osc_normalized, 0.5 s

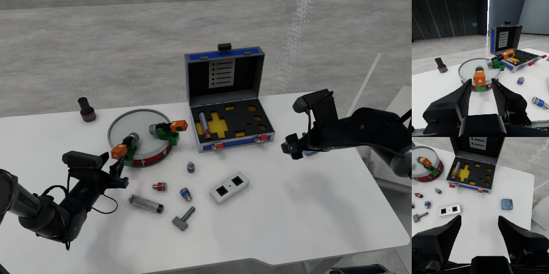R 302 -269 203, 54 18 -82, 30 -95 -1, 76. L 346 197 126, 92 -32 -25, -33 -95 1, 40. Camera -107 13 723, 65 -8 -76, -10 -99 2

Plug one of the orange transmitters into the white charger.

[0.000, 0.000, 0.000, 0.000, 0.000, 0.000, -0.55, 0.087, -0.033, -0.027, -0.007, -0.006, 0.003, 0.20]
